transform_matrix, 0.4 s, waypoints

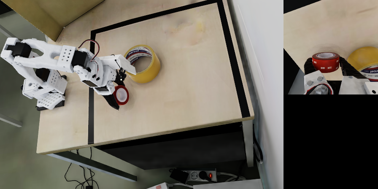R 217 -64 39, 16 -4 -99, 25 97 0, 51. Camera 481 -377 631, -30 43 -85, 94 -4 -35
matrix: -0.955 0.248 0.162 0.217 0.244 0.969 -0.044 -0.064 -0.168 -0.003 -0.986 0.039; gripper: 0.051

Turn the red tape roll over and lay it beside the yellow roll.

matrix: -0.868 0.250 0.428 0.224 0.223 0.968 -0.113 -0.068 -0.443 -0.002 -0.897 0.035; gripper: 0.031
